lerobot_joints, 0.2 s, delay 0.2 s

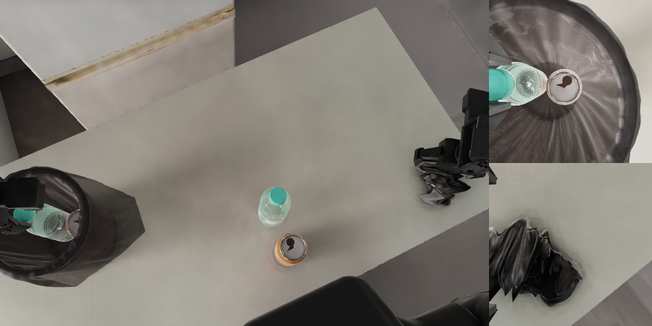R joints 90 -78 -62 -111 -144 35 -52, 235 -468 67, 0 0 -100, -59 -81 0, 106. L joints 50 113 39 -96 19 -2 -72, 437 373 225, -5 -13 -99, -94 35 0, 39. Camera 157 42 1050, 25 -10 -96, -37 -93 0
{"right_j1.pos": 90.3, "right_j2.pos": -77.7, "right_j3.pos": -62.2, "right_j4.pos": -111.2, "right_j5.pos": -143.9, "right_j6.pos": 35.2, "right_j7.pos": -51.7, "right_grip.pos": 99, "left_j1.pos": 49.7, "left_j2.pos": 113.2, "left_j3.pos": 38.6, "left_j4.pos": -95.5, "left_j5.pos": 19.2, "left_j6.pos": -2.2, "left_j7.pos": -71.9, "left_grip.pos": 36}

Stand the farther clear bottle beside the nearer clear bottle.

{"right_j1.pos": 90.3, "right_j2.pos": -77.7, "right_j3.pos": -62.2, "right_j4.pos": -111.2, "right_j5.pos": -143.9, "right_j6.pos": 35.2, "right_j7.pos": -51.7, "right_grip.pos": 100, "left_j1.pos": 48.2, "left_j2.pos": 112.7, "left_j3.pos": 38.9, "left_j4.pos": -96.0, "left_j5.pos": 19.4, "left_j6.pos": -2.0, "left_j7.pos": -73.6, "left_grip.pos": 21}
